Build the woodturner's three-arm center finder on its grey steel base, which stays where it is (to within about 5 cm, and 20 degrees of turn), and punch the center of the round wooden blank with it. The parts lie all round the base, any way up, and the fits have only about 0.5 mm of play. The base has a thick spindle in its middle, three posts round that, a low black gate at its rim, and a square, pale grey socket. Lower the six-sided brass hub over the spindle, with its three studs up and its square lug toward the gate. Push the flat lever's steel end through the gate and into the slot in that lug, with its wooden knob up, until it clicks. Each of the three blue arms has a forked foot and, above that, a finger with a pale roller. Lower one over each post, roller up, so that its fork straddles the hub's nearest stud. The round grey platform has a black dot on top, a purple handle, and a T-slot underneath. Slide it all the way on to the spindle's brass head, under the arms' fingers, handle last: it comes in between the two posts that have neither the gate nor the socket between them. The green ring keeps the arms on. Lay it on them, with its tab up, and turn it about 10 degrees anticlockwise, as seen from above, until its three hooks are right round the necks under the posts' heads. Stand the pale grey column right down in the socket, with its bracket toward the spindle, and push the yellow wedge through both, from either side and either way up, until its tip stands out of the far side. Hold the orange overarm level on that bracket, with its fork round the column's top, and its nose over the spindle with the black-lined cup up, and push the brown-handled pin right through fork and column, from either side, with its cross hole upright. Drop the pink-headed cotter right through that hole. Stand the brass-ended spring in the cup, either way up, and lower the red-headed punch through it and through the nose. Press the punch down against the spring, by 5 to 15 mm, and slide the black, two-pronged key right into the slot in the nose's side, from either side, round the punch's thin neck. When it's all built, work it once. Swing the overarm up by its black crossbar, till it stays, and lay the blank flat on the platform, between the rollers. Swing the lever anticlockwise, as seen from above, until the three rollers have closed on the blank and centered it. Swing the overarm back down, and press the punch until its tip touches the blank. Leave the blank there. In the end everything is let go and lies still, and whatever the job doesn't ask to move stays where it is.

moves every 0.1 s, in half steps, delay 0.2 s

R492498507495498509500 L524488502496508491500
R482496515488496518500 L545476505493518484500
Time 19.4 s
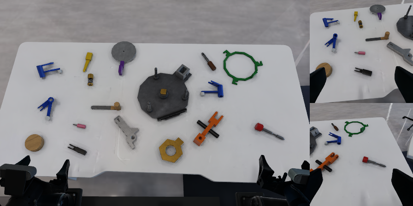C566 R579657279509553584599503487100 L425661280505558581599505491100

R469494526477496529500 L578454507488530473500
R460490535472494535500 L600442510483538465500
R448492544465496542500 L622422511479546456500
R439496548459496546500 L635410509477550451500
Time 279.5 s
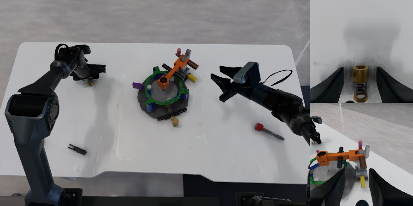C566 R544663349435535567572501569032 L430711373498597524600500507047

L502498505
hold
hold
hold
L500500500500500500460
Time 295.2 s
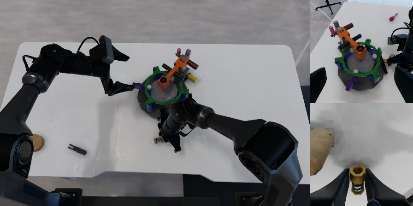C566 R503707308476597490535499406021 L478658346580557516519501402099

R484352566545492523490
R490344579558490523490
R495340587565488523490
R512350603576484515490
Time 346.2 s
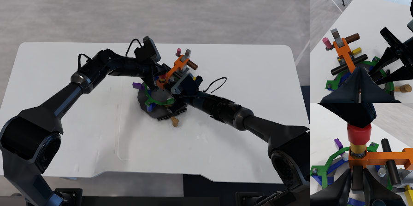C566 R508683347438552559567496574015 L505666352572563528536500407000

R497496501
R498496499
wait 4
R501500498500500500516 L500494500
R502500497500500500516 L500488500
R501500498500500500512 L500478500
R504502497 L499468502
R507500495 L499456502
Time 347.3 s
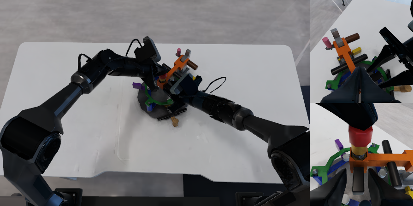C566 R507683347438552559566495575030 L505666352572564528536500407000

R511498492 L497446501
R520490484 L497438501
R530482475 L497432501
R537478466 L498430503506498497500
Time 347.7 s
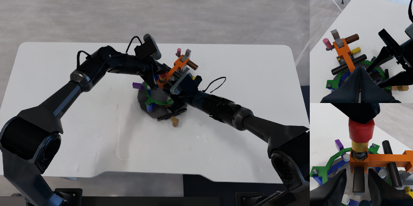C566 R507682346437551559566494575030 L505664352571566526535498406000

R544478465 L498432503507498495500
R543482469496504500500 L500440504507498495500
R538488473496504500500 L500448504507498495500
R529498482496506500500 L500454504507498495500
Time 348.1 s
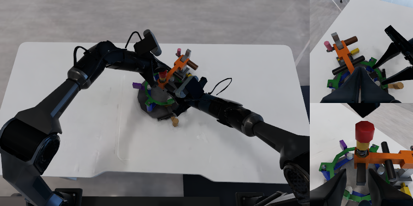C566 R511677341436550559565494576030 L505659351571566525535498406000

R522504489496506500500 L500458504507498495500
R519508495496506500500 L500458504507498495500
R518508496496506500500 L500458504507498495500
R517508498496506500500 L500466504507500495500
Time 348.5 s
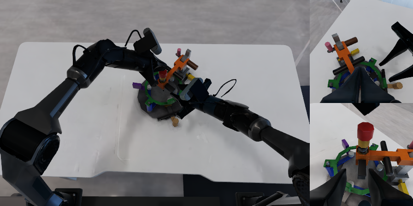C566 R513675339436550558564493576030 L505657352571566525535498406000

R517508498495506502500 L499480502
R513506498496504500500 L499492502
R508504498
R503502499
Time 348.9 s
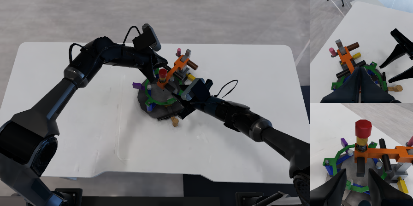C566 R515676339437551559566495575030 L505653352572564527535500406000

hold
hold
hold
R513492489500500500505 L495490493499496502500
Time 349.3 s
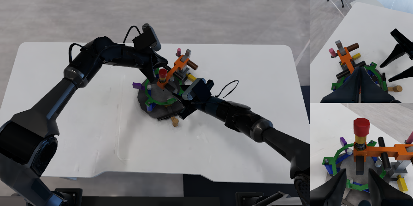C566 R515676339437551559566495575030 L505653352572564527535500406000

R523482479500500500505 L490480485497490505500
R523496483507492504500 L471484466495478509500
R518514492515482506500 L457496446493468512500
R517522510527480508500 L439510429495460513500
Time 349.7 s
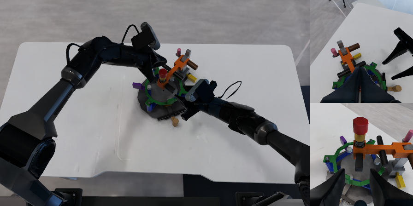C566 R518675337438551559566495575034 L503650350570565530539500408000

R519524524537484511500 L426514422499452511500
R527516538543494510500 L420514421506452506500
R535508544544502506500 L420512421510454499500
R528504548539506503500 L427512425514462492500
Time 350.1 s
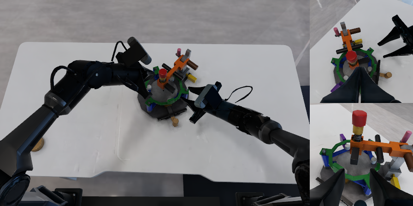C566 R523679339431539560560485579034 L492650336556570543560502420000

R517506548533508502500 L432512428516470488500
R498506540520506502500 L446514436518478485500
R485504535511504501500 L454514442516484484500
R485500526508502502500 L467512452514490483500
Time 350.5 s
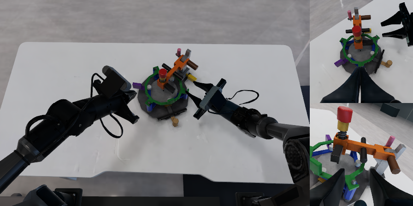C566 R526681346433528568562472573034 L479652322549564558574504433000

R487498516 L476512457511496483500
R491498509 L485510464510498485500
R490496506 L490510469509500489500
R490494506 L496506482507500492500
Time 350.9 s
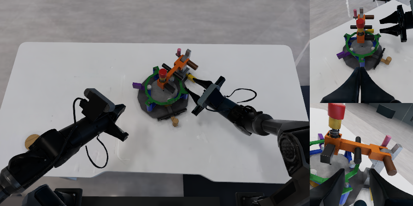C566 R526682349434527570564471571034 L474654314551556565578501437000

R491494504 L502504492505502496500
R494496503 L505502498
R496498503 L505502498
L505502498
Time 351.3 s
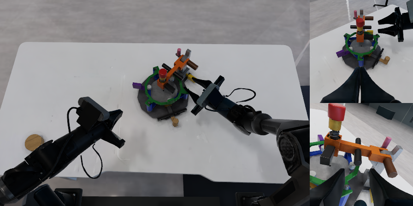C566 R525682349433526570564470571034 L473655312552554566578500438000

L504502497
L503502499
hold
hold
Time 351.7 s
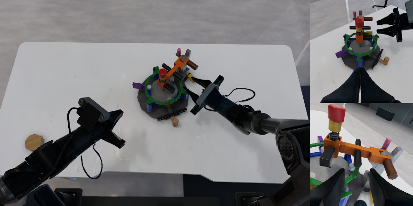C566 R525681349433525570564470571034 L473655312553553566578500437000

hold
hold
R491502509497498501500
R481504517
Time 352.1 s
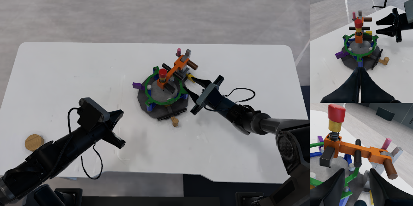C566 R525681349433525570564470571034 L473655312553553566578501437000

R475508525
R472514526
R476516526
R480516523
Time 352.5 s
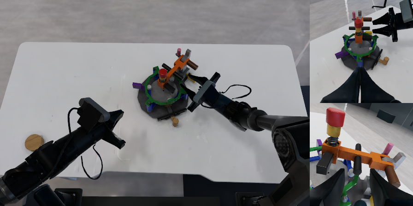C566 R521681353432524569562470572034 L473655312553553566578501437000

R485514519
R490514515
R494512510
R498510508
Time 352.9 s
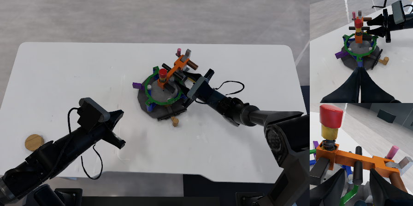C566 R517683356432524569562470572034 L473655312553553566578501437000

R500508504
R503508504
R502508501
R503508502
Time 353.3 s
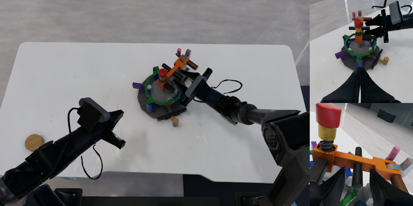C566 R516683357432524569562470572034 L473655312553553566578501437000

R504508500
R504508500
R503508499
R503504499
hold
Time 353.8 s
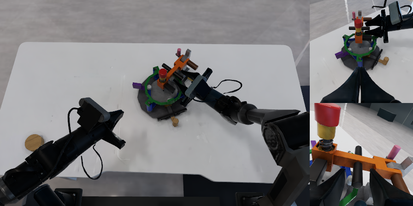C566 R517684357432525569563471572034 L473655312553553566578501437000

hold
R500500500502500501495
R500500500502500501495
R500500500502500501495
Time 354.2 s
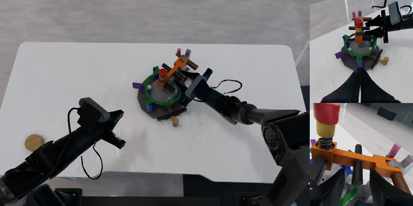C566 R517684357433526569563471572032 L473655312553553566578501437000

R498498499503500499495
R498498499503500499495
R498498499502500501495
R499498497500498500495
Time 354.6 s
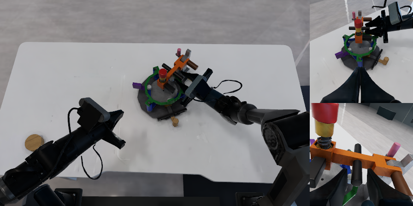C566 R517684358433526570563471572025 L473655312553553566578501437000

R497500496500498500495
R499500497500498500495
R499500497500500500495
R500500500500500500495
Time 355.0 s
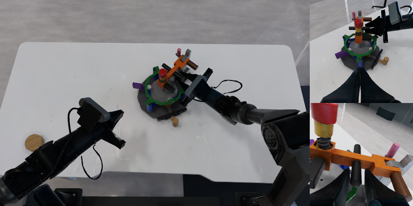C566 R517684357433525570563471572018 L473655312553553566578501437000

R500500500500500500495
R500500500500500500495
R500500500500500500495
R500500500500500500495
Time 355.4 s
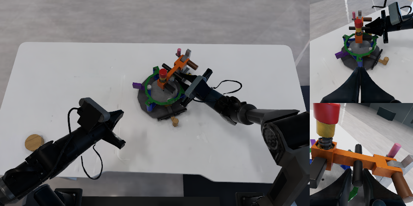C566 R517684357433526569563471572015 L473655312553553566578501437000

R502500501500500500508
hold
hold
hold
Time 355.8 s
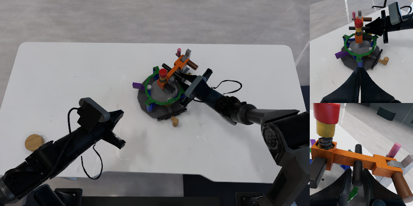C566 R517684357433526569563471572015 L473655312553553566578501437000

R498496499
R498492499
R502486501
R503480502
R505470503
R506458506
R507446508
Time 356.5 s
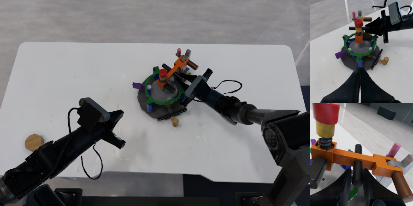C566 R517684357433527569563472572015 L473655312553553566578501437000

R510434515505500503500
R513424521509502505500
R519418527510502508500
R524416534510502508500
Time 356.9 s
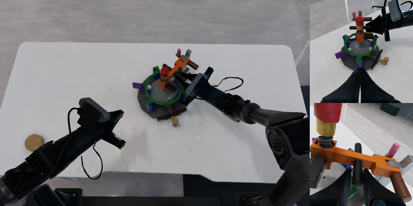C566 R518682357433531567561472574015 L473655312553553566578501437000

R529418539510504506500
R535424544510504506500
R540434547509506505500
R544444552507508504500
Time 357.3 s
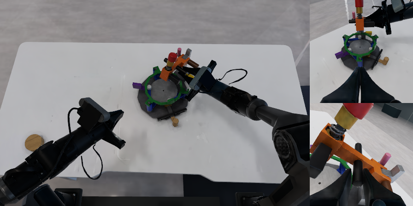C566 R519675360431529566559471575015 L473655312553553566578501437000

R545454550504510505500
R540466543504510505500
R535478536503510504500
R527488529502506501500
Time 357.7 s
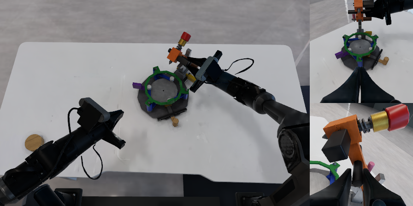C566 R524668365431526567561471574015 L473655312553553566578501437000

R521492523
R520494522
R521496521
R517498519
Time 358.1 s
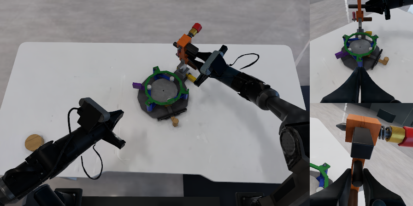C566 R527667369432525569562470572015 L473655312553553566578501437000

R515498515
R511498513
R509500509
R507498508
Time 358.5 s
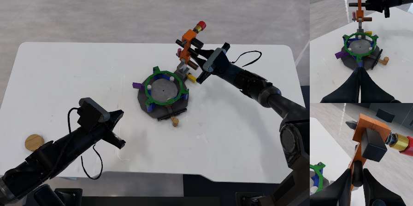C566 R529667371432525569563470572015 L473655312553553566578501437000

R506498506
R504498505
R504498505
R504498505
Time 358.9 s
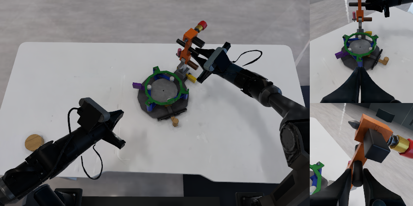C566 R529667371432525569563470572015 L473655312553553566578501437000

R503498504
hold
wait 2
R502500501500500500516
R500502500500500500516
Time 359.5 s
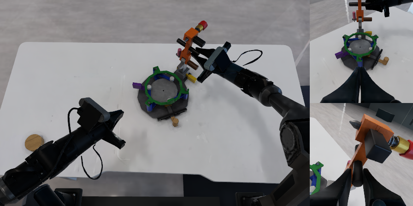C566 R529667371432525569563471572015 L473655312553553566578501437000

R500502500500500500509
hold
R503500495
R507498492
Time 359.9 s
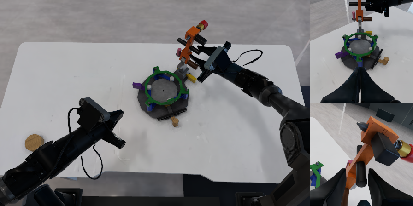C566 R529667371432525569563470572031 L473655312553553566578501437000

R516496484
R524492472
R530486462
R535480458
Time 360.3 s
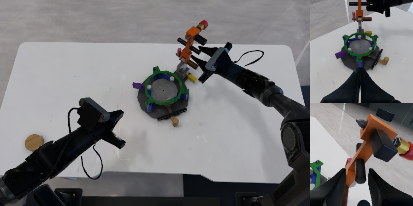C566 R532668370433526569563471572031 L473655312553553566578501437000

R531480460
R526482466
R513488477
R506492485
